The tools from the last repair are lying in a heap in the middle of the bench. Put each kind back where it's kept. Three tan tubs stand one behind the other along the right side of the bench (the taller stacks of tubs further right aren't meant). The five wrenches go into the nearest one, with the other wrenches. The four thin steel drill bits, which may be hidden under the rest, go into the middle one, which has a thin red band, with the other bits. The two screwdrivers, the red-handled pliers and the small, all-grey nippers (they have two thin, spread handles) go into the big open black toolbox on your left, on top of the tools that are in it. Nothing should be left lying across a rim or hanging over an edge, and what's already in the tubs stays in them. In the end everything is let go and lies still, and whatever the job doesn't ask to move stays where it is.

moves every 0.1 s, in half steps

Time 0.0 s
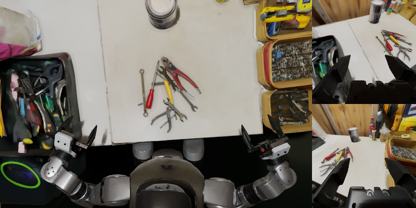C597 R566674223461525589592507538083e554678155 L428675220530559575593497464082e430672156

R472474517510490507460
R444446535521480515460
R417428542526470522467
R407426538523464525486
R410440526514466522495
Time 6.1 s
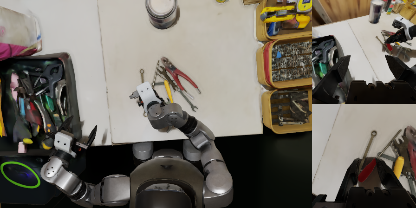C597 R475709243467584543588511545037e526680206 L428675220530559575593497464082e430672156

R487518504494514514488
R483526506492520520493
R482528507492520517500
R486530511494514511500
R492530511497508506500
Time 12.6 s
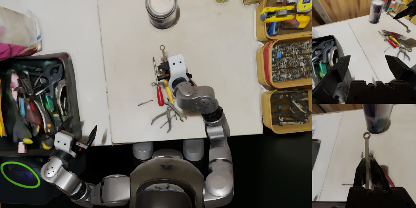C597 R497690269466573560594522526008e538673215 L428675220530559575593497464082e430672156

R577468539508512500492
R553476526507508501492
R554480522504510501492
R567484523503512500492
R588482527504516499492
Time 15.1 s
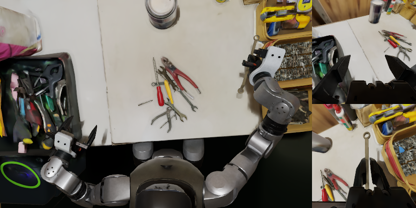C597 R564683275500576565596517479008e566660208 L428675220530559575593497464082e430672156

R573496479497520497492
R572498475496520499492e525478477
R580498469494522497492e527474473
R593496462494526497492
R558498475496516501492
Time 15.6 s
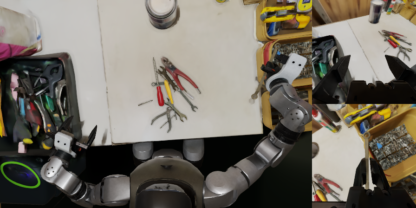C597 R580684268511579560592514464008e571655202 L428675220530559575593497464082e430672156

R560498470494518500492
R575498461493522499492
R590498451491526497492
R566498464494520497492
R563502458491520497492
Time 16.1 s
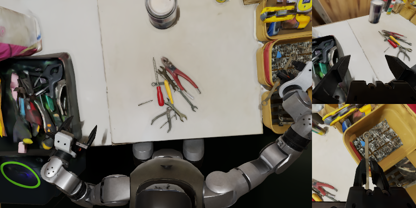C597 R591685262518582554587512453008e574652199 L428675220530559575593497464082e430672156

R569502450491522497492
R581504437489526497492
R562498454491520497492
R557500453490520499492
R563504441489522497492
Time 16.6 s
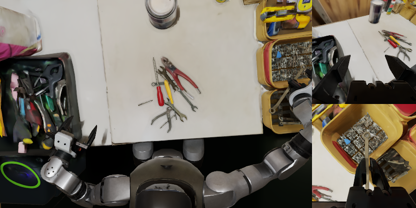C597 R602687253523586546581510442008e576650196 L428675220530559575593497464082e430672156

R574506427486526497492
R553504446490520499492
R553504446491522497492
R554514436489524497492
R564518423486528497492
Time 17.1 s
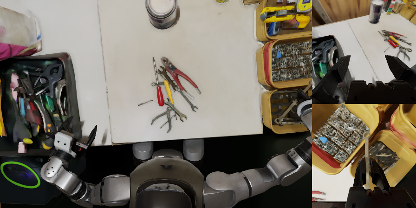C597 R610691243527589536573506432008e577649193 L428675220530559575593497464082e430672156

R550504446490520496492
R540532450487516496492
R531552463491514497492
R535564464493516496493
R532540473496512496493
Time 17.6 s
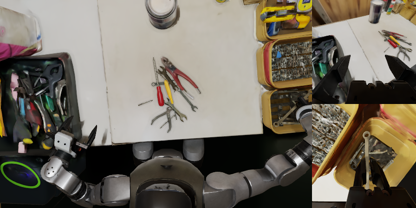C597 R615701236528591529566503425008e577651192 L428675220530559575593497464082e430672156

R527534476497508494492
R522532480496504493493
R517534483497502494493
R518528481496502493492
R515524481496504496492
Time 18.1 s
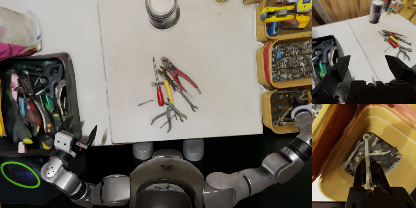C597 R616709235530591529565503424008e576654192 L428675220530559575593497464082e430672156

R518516481496504496492
R517512480496504496492
R515508481497502494493
R514510480494502494493
R511512480494502497493
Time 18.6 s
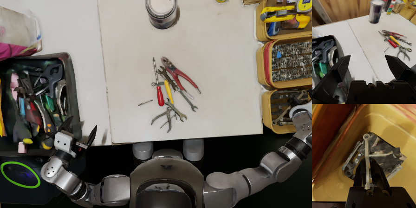C597 R616712235531590530565503424008e576656192 L428675220530559575593497464082e430672156

R511516477493504499493
R511516474491504497492
R512512473491504497492
R514508472491504497492
R512508470490504499515
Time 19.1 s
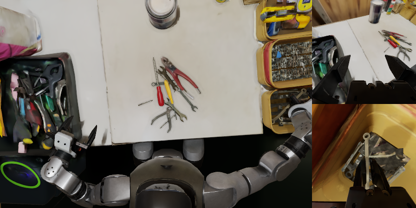C597 R616713236531590531566504425009e575657192 L428675220530559575593497464082e430672156

R512508470490504499515
R512504473491504497512
R514494486497502494500
R511492494
R506492503
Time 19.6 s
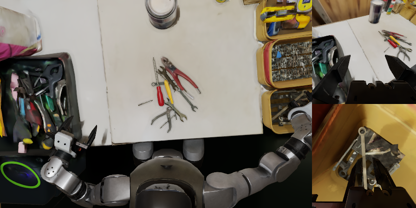C597 R617715232532591527565500424022e575657192 L428675220530559575593497464082e430672156

R504496501
hold
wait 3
R503454500500502503500
R503406500500504503500
R485382513501494504510
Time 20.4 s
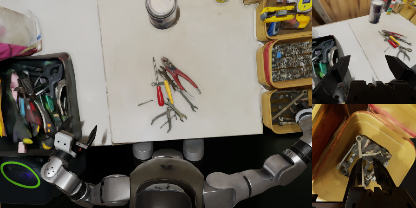C597 R620704232534590526563498423024e577652191 L428675220530559575593497464082e430672156

R465386530504482504510
R458414549507470499505
R453444560511464497500
R459476547507470499500
R458480549507470496500
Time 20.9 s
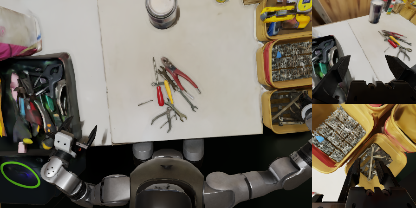C597 R613689241530588536576501435031e577646191 L428675220530559575593497464082e430672156

R452482554507466496500
R461486546507472496500
R455492543504468496500
R447492546506464494500
R455494540504470496500
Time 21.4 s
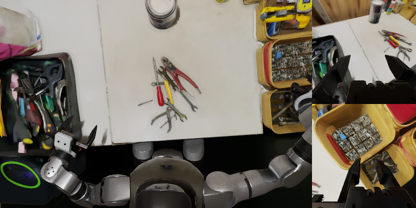C597 R603686251522585547590500457031e577646194 L428675220531559575593497464082e430672156

R450494540504470496500
R441496543504464496500
R449496534506470497500
R448498530504470496500
R435498535504464496500
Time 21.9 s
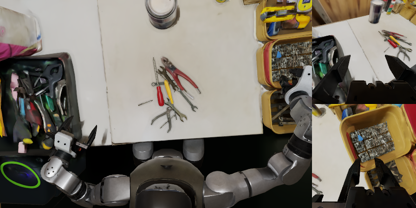C597 R592685258513584553598498478031e576646195 L428675220531559575593497464082e430672156

R448500527503472497500
R442502525503470497500
R432504526503464497500
R414506528503454497500e494498514
R413510524501452496500
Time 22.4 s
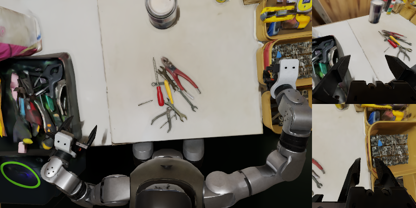C597 R578686263500583555600496506031e575646198 L428675220531559575593497464082e430672156

R439510513499468499500
R442510511499470499500
R431514508499466499500
R442510508500472500500
R439510505499470499500
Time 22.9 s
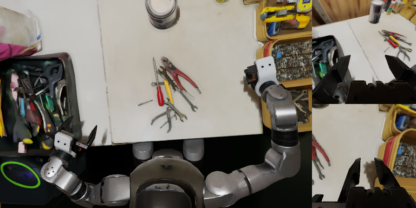C597 R566690264489585551595495529031e574647200 L428675220531559575593497464082e430672156

R432512504499464499500
R443510503501470499500
R442512499501468499500
R428514497500464500500
R442510496500472500500
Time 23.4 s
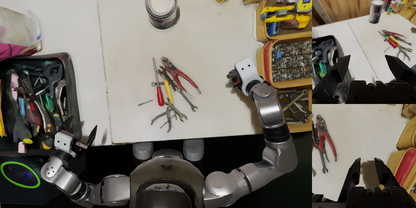C597 R555693262479587545587495550031e573648202 L428675220531559575593497464082e430672156

R439510494500468500500
R433510491500464500500
R443506495500470500500
R441506492501468501500
R435508487500464500500
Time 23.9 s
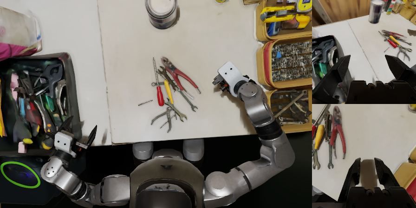C597 R544697259471588537574496567031e572649204 L428675220531559575593497464082e430672156

R418512478499454501500
R416510474500452500500
R422510468500452500500
R422508465500452500500
R425508463500452500500
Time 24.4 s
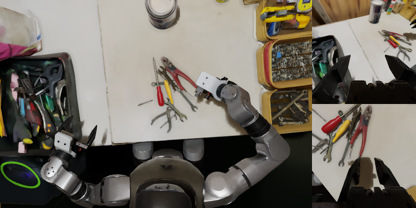C597 R528700252460589522547499588031e570650207 L428675220531559575593497464082e430672156

R426506461501452501500e482518519
R430506460501452501500e480518517
R435502461503452503500
R439502457501452501500
R439500454501450501500
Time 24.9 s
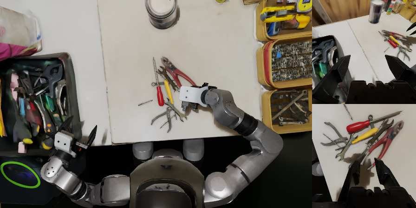C597 R514703240455589503510501599031e566653211 L428675220531559575593497464082e430672156

R440500450501450501500
R446500450501450501500
R450498448503452503500
R451498447503450503500
R456498445504450501500
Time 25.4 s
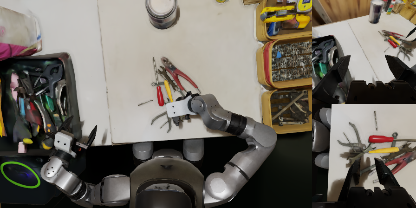C597 R506704230457589488479503598031e563653214 L428675220531559575593497464082e430672156

R458498445503450500500
R466498447503452500500
R470500451501458501500
R476500462503466503500
R478502471503472503500
